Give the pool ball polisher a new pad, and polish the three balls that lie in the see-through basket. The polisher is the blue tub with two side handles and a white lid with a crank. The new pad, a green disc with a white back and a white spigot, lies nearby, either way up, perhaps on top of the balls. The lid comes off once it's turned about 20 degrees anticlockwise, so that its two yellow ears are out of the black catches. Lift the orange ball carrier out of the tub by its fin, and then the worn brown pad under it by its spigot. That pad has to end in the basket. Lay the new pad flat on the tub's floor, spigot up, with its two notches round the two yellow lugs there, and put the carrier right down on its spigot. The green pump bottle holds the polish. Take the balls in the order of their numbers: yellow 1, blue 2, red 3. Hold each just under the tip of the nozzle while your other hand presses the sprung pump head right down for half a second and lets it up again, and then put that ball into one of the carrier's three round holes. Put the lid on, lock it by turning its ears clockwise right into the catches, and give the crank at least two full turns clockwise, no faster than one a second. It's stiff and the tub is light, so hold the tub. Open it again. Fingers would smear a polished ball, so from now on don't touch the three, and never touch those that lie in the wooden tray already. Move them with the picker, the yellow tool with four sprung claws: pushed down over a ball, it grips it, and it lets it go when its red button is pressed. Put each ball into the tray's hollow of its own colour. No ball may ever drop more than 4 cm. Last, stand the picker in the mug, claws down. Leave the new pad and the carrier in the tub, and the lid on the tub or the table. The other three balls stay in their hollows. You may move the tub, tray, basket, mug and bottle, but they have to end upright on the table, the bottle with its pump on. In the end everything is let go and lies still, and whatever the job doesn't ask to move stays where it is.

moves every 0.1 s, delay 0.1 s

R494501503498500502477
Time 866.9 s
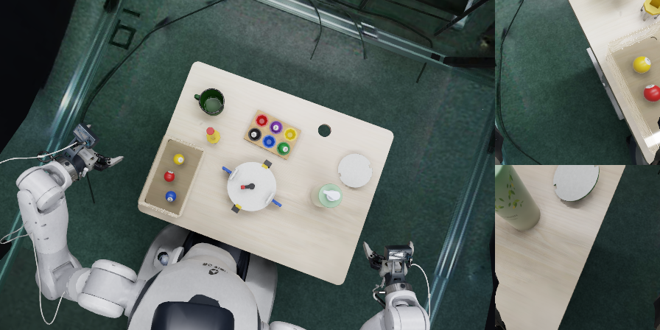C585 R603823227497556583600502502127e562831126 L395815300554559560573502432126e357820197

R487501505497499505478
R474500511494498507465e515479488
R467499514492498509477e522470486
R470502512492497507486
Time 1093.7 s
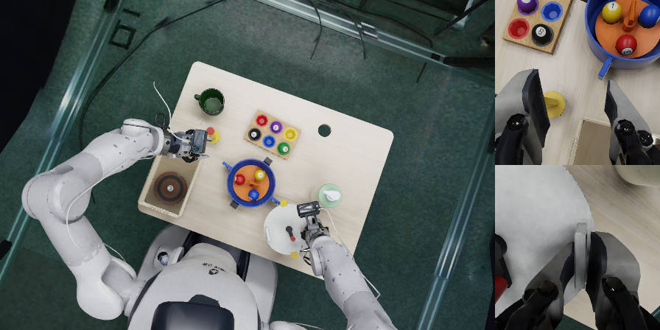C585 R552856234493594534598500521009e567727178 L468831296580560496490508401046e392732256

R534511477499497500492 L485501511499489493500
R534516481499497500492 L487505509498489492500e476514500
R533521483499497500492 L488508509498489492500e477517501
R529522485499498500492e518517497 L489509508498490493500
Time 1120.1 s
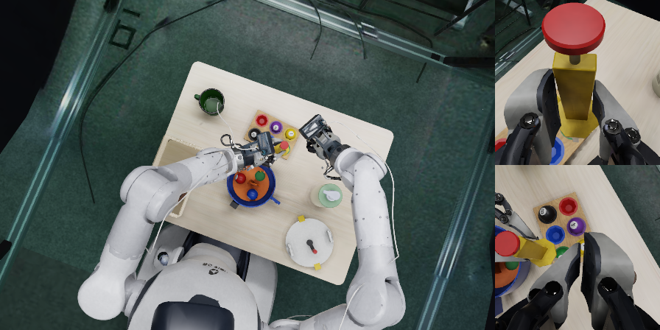C585 R542809308450564558576500565000e572744197 L527834297592529527528500404025e441746258

R502499499e505503497 L483500471499508501490
Re505504498 L477501468499508502490
R499498501 L483501480500505501490
R499498501 L484503478499506501490e490496503
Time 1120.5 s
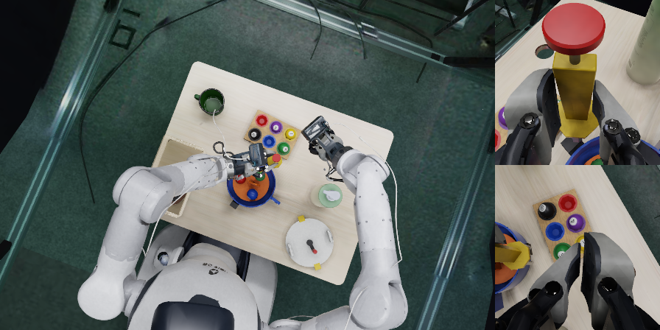C585 R543809307450565558576500565000e573744195 L522833286594529518519500402025e438742258

L482503473499508501490e488496504
L479503469499509501490
R499498500 L485503479500506501490
L484505479500507501490
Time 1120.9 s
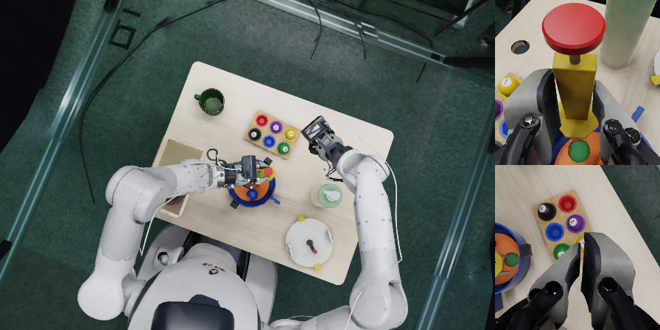C585 R543809307450565558576500565000e573744195 L516833276595529507507500400025e435740258

L484505475500510500490
L483507475499509501490
L487506482499506501490e492502504
L489507484499507501490e492503505
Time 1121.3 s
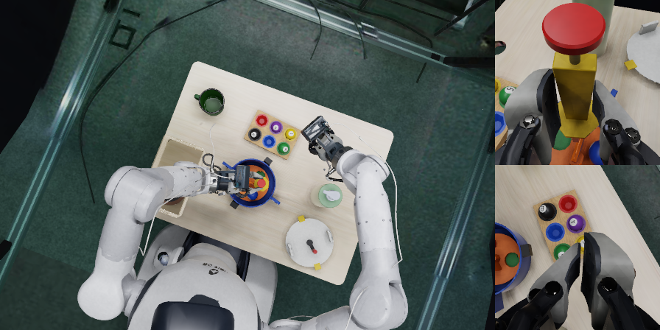C585 R543809307450565558576500565000e573744195 L510834267596529495495501400025e434739259

L492507487499507501490
L493507489499506501490
L494506492500505501490
L494506492500504501490
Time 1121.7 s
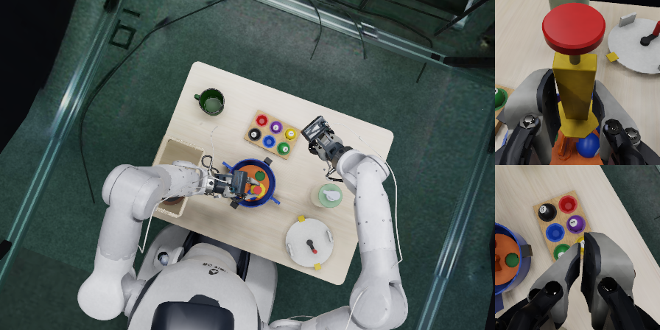C585 R543809307450564558576500565000e573744195 L508835262595529487486500401025e433740259

L495506493499503501490
L495506494499503501490
L497505496
L497505497500503501490
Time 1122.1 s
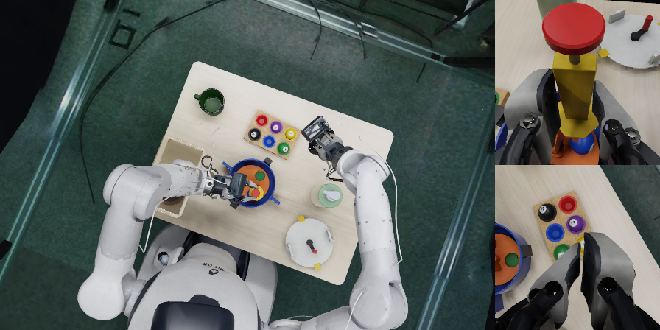C585 R543809307450564558576500565000e573744195 L507836260594529482481500402025e433741260

L497505495499504501490
L496506495499504501490
L497505496
L498505498
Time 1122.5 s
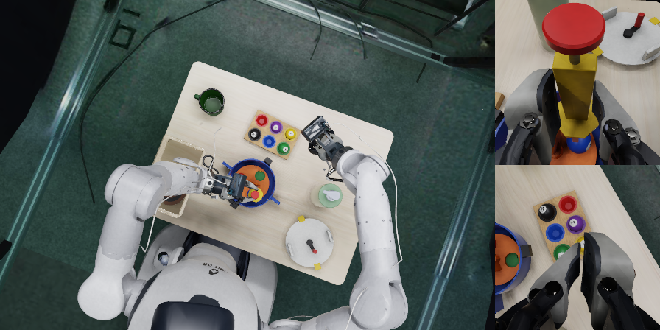C585 R543809307450564558576500565000e573744195 L506837258593530477476500403025e434741260

L498504499
L498504499
L498503498
L498503498
L498503498
L498503498
L498503498
L499503499
L499502500
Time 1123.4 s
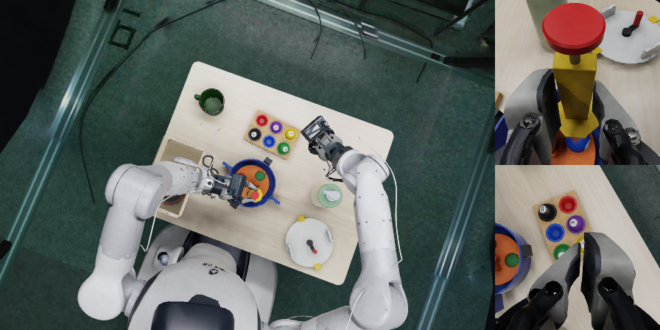C585 R543809307450564558576500565000e573744195 L506837258593530477475500403025e434742260

hold
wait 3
L500504500
L500508499
L500515499499501500490
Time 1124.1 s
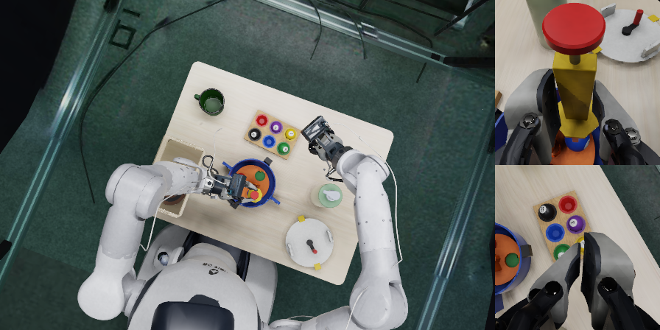C585 R543809307450564558576500565000e573744195 L506838258592530477476500403025e434743260

L499520499
L500521500
L500521499
L500518499
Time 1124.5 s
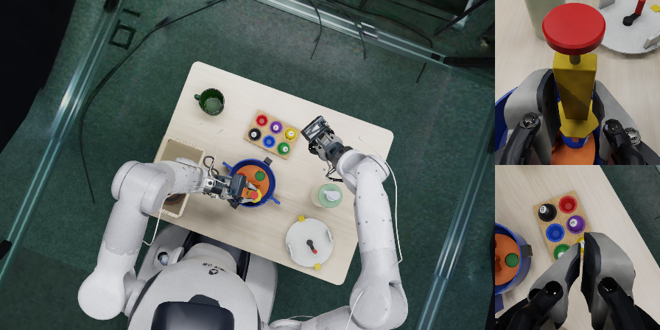C585 R543809307450564558576500565000e573744195 L506846258592530476475499403025e435749262

L500516499
L500514500
L500513499
L500510500
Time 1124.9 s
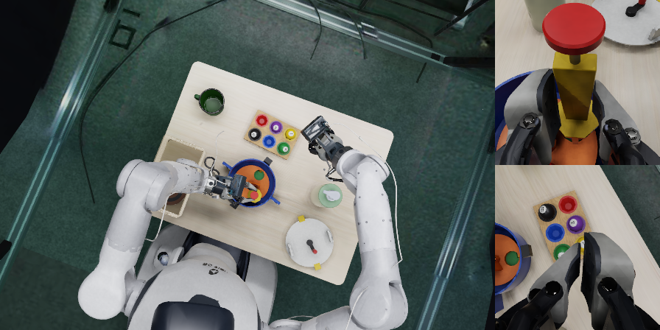C585 R543809307450564558576500565000e573744195 L506852258592530476475499403025e436755264

L500507499
L500499500
L500493500
L500480500
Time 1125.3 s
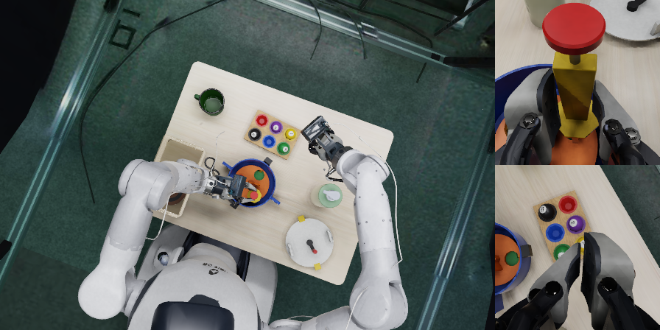C585 R543809307450564558576500565000e573744195 L505853258592530475475498403025e436756264

L501471500
L501464501
L501462501
L501469501e486474494
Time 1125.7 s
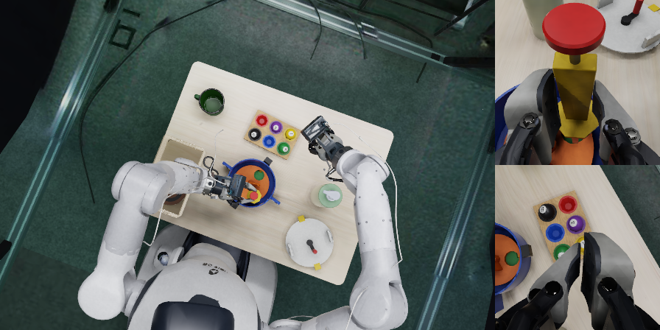C585 R543809307450564558576500565000e573744195 L505843257592530475474498403025e435748262

L502478501e486482497
L502488500
L501494500
L500498500
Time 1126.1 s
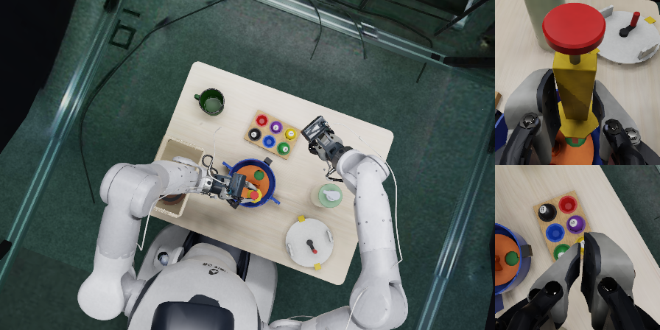C585 R543809307450564558576500565000e573744195 L505836258592530475475499403025e431741261

L501498500
L501498500
L501498500
L501498500
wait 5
R493502500500500501500 L495499506500499500490
R485503500 L490498511500496500490
R472506499500499502500 L482497521500494500490
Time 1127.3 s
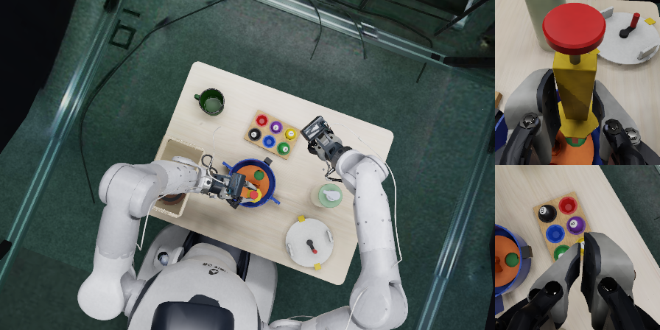C585 R541809307450564559576500564000e573744195 L505835259593530476476499403025e430740261

R464508499500499503500 L478497527500493500490
R466508498 L479498527500493501490
R470512499 L481499529500494500490e479500505
R471514501499500499500 L482499533500495500490e477503506
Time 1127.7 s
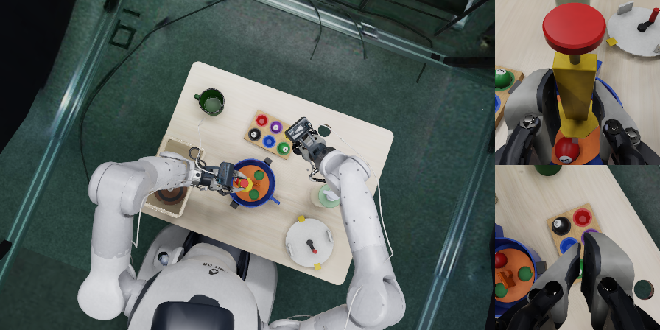C585 R530812307449562559576502565000e571744197 L497834268594530485484498401025e425739262

R470516501 L482501536501494500490
R479511500e497504507 L488502523501496500490
R487509500499499499500e499505505 L494503524500497500490
R491509501 L497504531499496500490
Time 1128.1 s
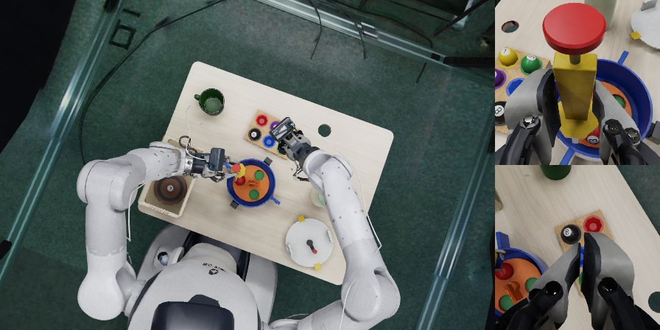C585 R521816308449563559576501565000e568744200 L492834279595530491491499400025e418740263

R489510501500500498500 L497505539500495500490
R493507500 L497505523501497501490e492508504
R495503499 L506505521501497501490e495510504
L516505525500496500490
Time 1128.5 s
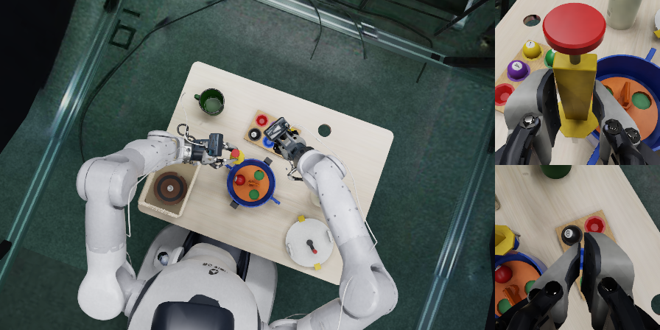C585 R518819308451564559577500564000e567745202 L491835291595531496496499400025e417744265

L520506530500496499490
L525508524500497500490
L530509519500497500490
L534508516500497500490
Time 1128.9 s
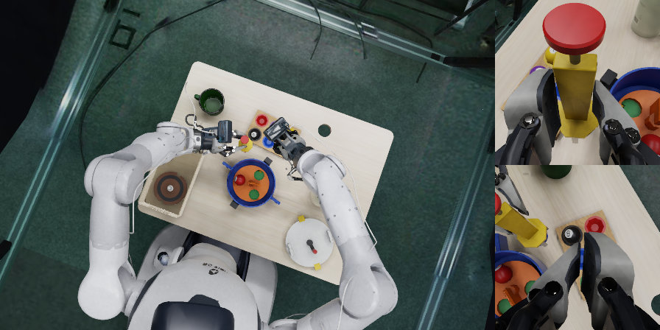C585 R518819308451564559576500564000e567745202 L500837302595530502503498400025e420750267

L522506509
L520505505
L521507505500499500490
L523507503
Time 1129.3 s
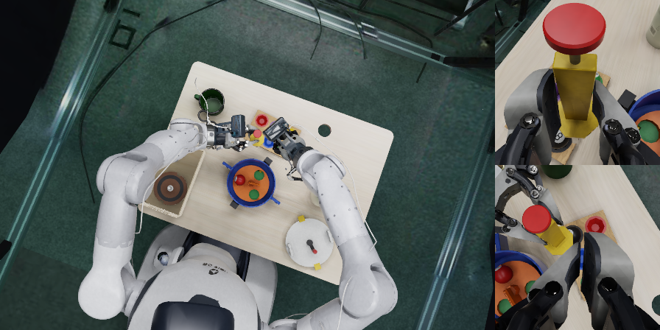C585 R518819308451565558576500564000e567745202 L509839307595530505505498400025e425754267

L518506502500499500490
L514505502
L511503501
L509503500
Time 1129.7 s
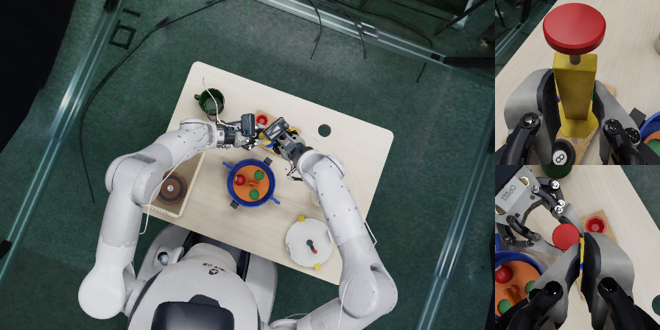C585 R518819308451565558576500565000e567745202 L516841308595530506507499400025e429758267

L508503500
L507504500e512503497
L506504500500499500490e512503497
L505504499
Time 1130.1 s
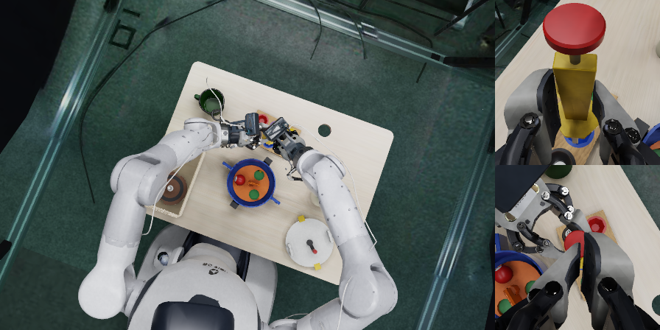C585 R518819308451565558576500564000e567745202 L519841308595530507507498400025e431759266

L504504500
L505504499
L504503499
L503502499
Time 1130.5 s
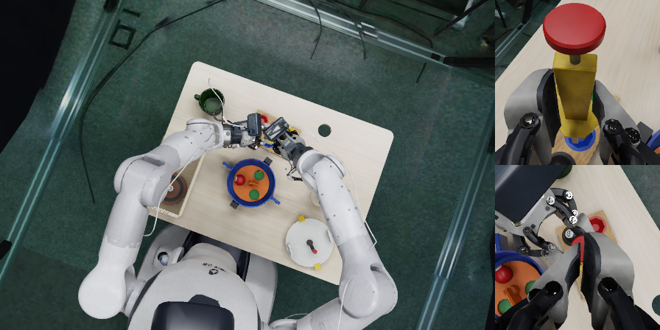C585 R518819308451565558576500564000e567745202 L520842309595530507508499400025e433760266

L501501499e506501498
Le506500498
hold
hold
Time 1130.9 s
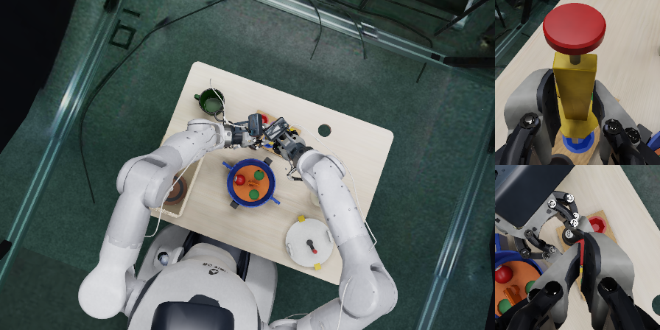C585 R518819308451565558576500564000e567745202 L521843308595530507508498400025e435760265

hold
hold
R500503501 L500503500
R499505502 L500505500
R496510504 L500511499
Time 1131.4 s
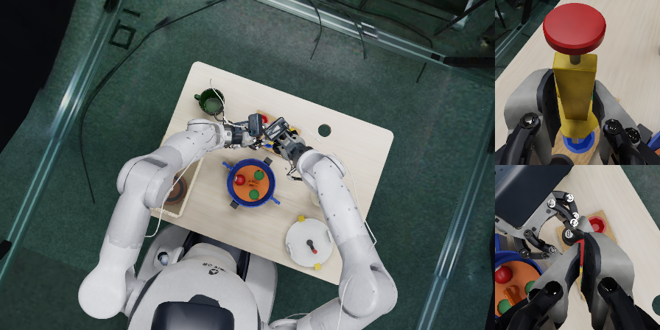C585 R518820309451565558577500564000e567745203 L521843308595530507508499400025e435760265

R495514505 L500515499
R494518505 L500516499
R494518506 L500515499
R495518505 L500511499
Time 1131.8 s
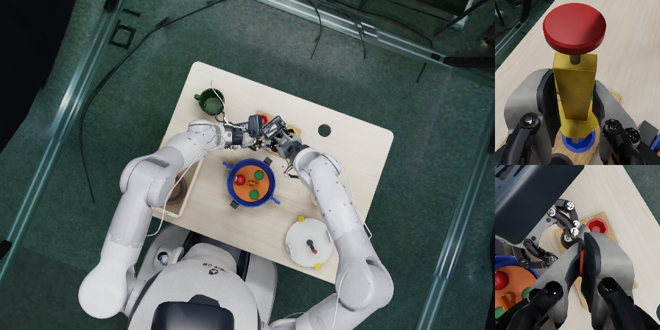C585 R516825311451564559577500564000e566748206 L521847308595530507508498400025e435764266

R496518504 L499509499
R498511502 L499505500e508504497
R500510500 L499503500e509502496
R501511500 L500502499
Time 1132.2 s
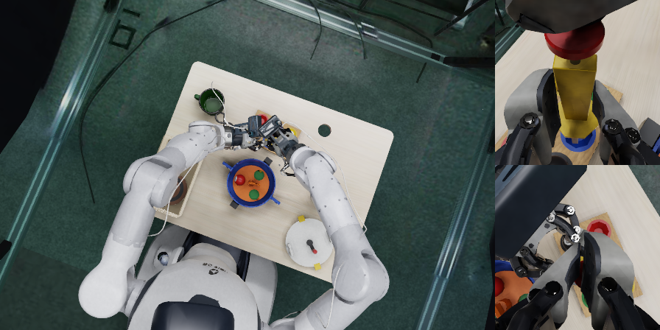C585 R514830312451564559576500564000e565751209 L521850308595530507508498400025e437766265

R501513499
R502512499
R503511498
R503509498
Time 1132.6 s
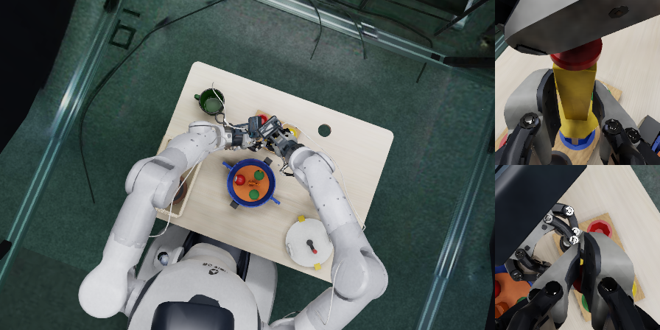C585 R514833312450564559576500565000e565753210 L521851308595531507508498400025e438767265

R503509498
R502509499
R502510498 Le507501497
R503510497 Le507501497
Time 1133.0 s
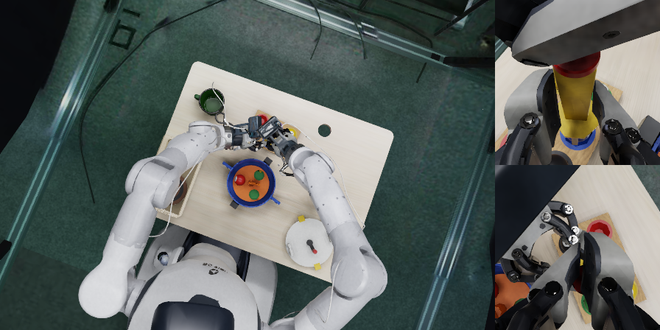C585 R514835313450563559576500564000e565753210 L521851308595531507508498400025e438766265

R503509497
R503507497 L501498501
R504507497 L501497501
R504507497 L501497501
R503507497 L501498500
R504507497 L501498500
R504507497 L501497500
R503507497 L501498500
R504505497 L501495501
R504502497 L501492501
R504496497 L501487501
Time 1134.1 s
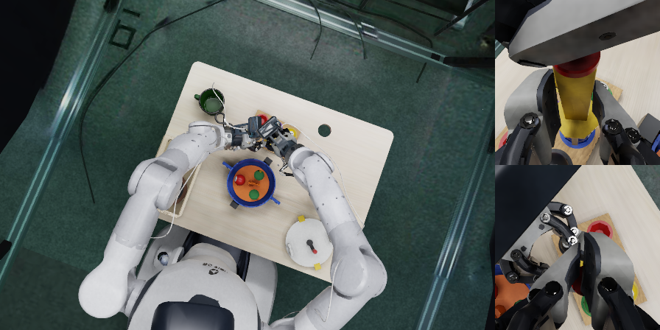C585 R513835313450563559576500565000e565753210 L520851308595531507508498400025e440766264

R504492496 L501482501
R506485494 L501481501
R507481492 L501481502
R509474489 L499483501
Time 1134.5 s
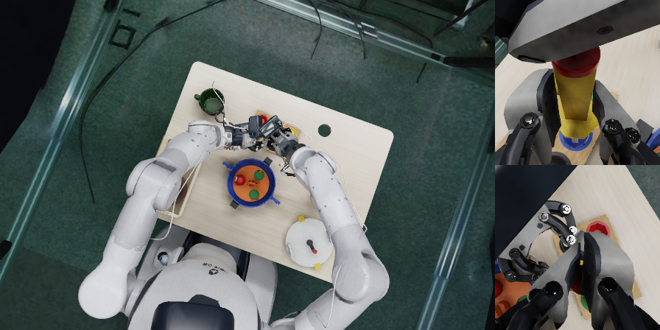C585 R515829312451564559577500564000e565750208 L521845307595531506507498400025e440761264

R509469488 L496486499
R506478493 L496493498
R507478492 L488495489500497500490
R510475486 L480493479500496500490
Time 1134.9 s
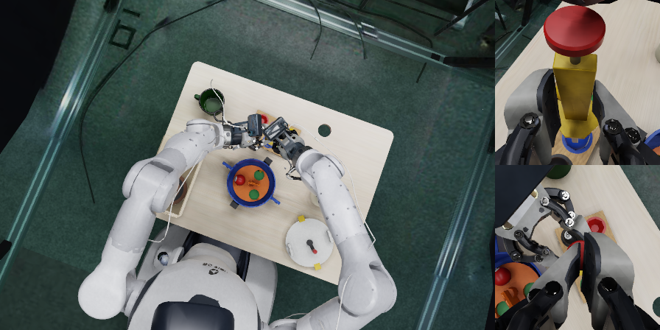C585 R518820308451565558577500564000e568745202 L520839307595529508508499400025e439755263

R514472485 L475494472498495501490
R514479484e514494477 L474496471499494501490
R515485483e514497479 L474498471499494501490
R508490490 L475500470498494501490
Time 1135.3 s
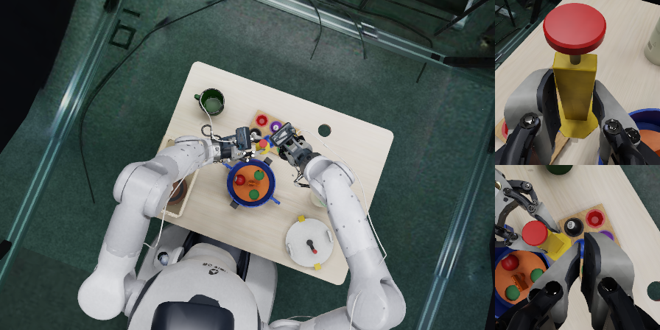C585 R523811303451565558577500564000e571742195 L511836298595529515516500401025e436746261

R501495497 L475500470498493501490
L475500470499493501490e484488500
L478501471499492500490e482491502
L481501474498492500490
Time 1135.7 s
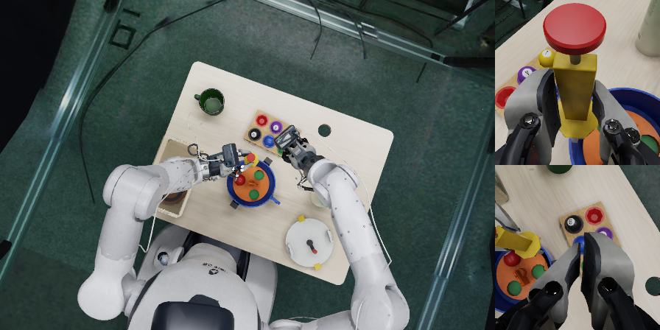C585 R524809301451564559577500564000e573741192 L502835287592529525526500403025e433740259

L485502475498493501490
L488502481498494500490
L493502486498497500490e489502504
L494504489499496501490e488504506
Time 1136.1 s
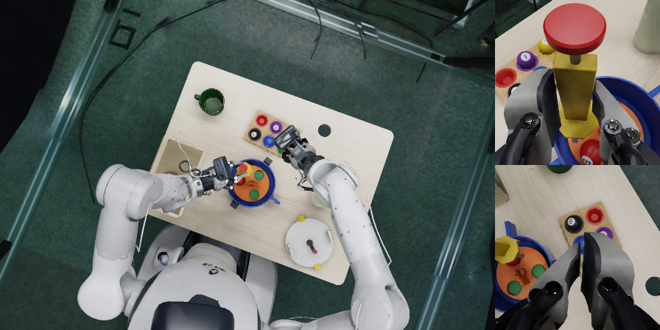C585 R524809301451564559577500564000e573741192 L497835280590529533535500406025e430739260

L494505489499494501490
L495506487498494500490
L496505489498496500490
L496505491498497500490
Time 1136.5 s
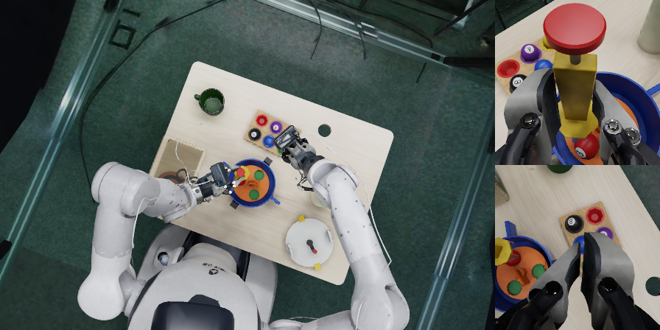C585 R524809301451564559576500564000e573741192 L495835277587529540542500409025e427740262

L496504493498497500490e488508507
L496505493498497501490e486509507
L497506493498495501490
L498507493499494500490
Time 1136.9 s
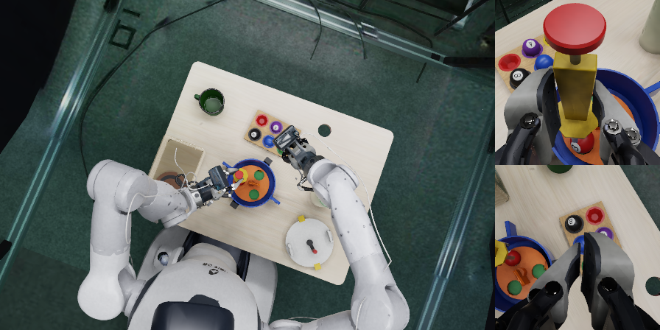C585 R524809301451564559576500564000e573741192 L493836275585529544546500411025e424742263

L499505493499497500490
L499504495
L499503498
L499503498
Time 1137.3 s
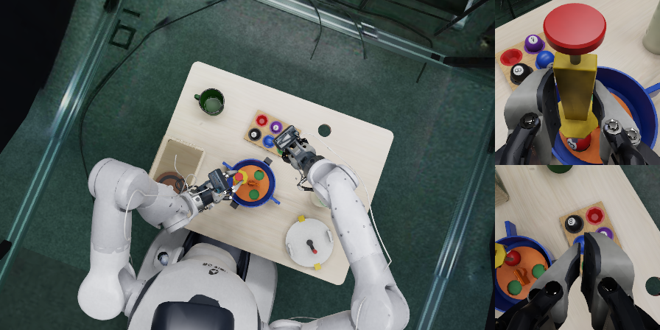C585 R524809301451564559576500564000e573741192 L493837274583529548550499413025e423745264

L499502498
L499502498
L499503498
L499503499
L499503499
L499502499
L499503498
L499503498
L499502498
L499502498
L499503498
L499502498
L499502498
L499502499
L499502499
L499502499
L499503499
L499503499
L499502499
L499502498
L499502498
L499505498499501500490
L499509499499503500490
L497517500499505501490
L497524500499506501490
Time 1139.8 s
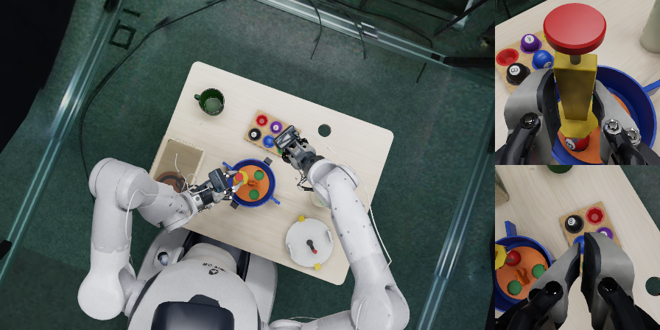C585 R524809301451564559576500564000e573741192 L494838274585528545547498412025e423746265

L497527500499504501490e497524508
L497526499e494526509
L497523500
L499519498
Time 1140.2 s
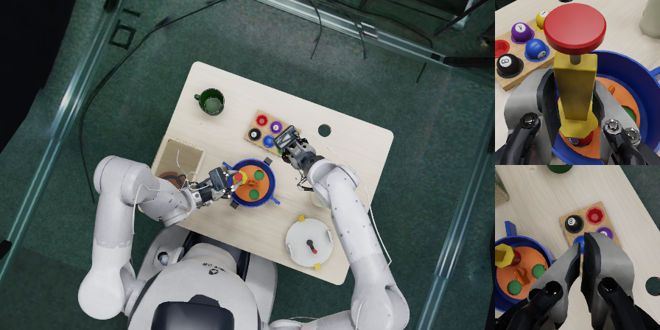C585 R524809301451564559576500564000e573741192 L493847274587529541543498410025e423753267

L500517498
L500516497
L500513497
L500510497
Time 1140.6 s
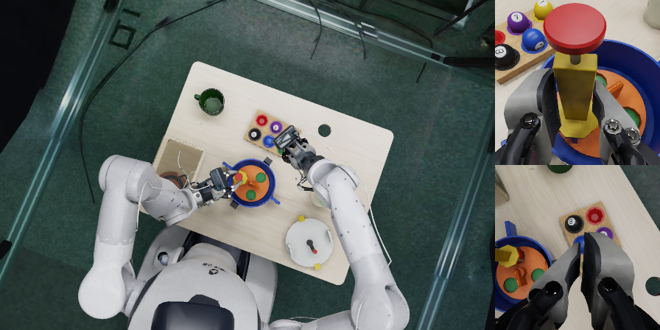C585 R524809301451564559576500564000e573741192 L493853274586529541543498410025e424759268

L500502498
L500495497
L499483498
L499473499
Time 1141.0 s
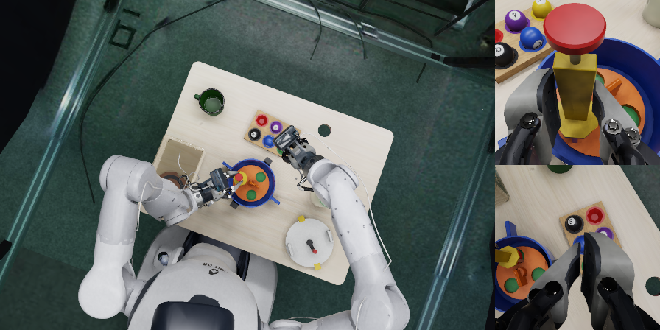C585 R524809301451564559576500564000e573741192 L493852274587529541543498410025e424758268

L500466500
L500464499e481466493
L500472499e482474494
L500480499
